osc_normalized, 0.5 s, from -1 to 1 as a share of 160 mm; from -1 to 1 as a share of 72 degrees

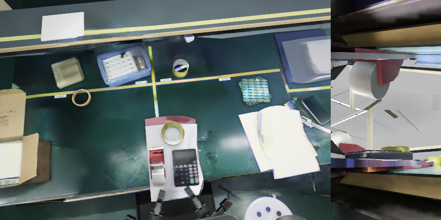R 115 -48 10, 88 47 -1, -1 0 -100, 19. L 116 71 10, 92 -39 -1, 1 0 100, 19. Camera 217 43 960, 29 -4 -95, -12 -99 0

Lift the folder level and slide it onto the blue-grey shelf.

[0.063, 0.001, 0.166, 0.002, -0.018, 0.000, 1.00, 0.063, 0.000, 0.171, 0.001, -0.013, -0.003, 1.00]
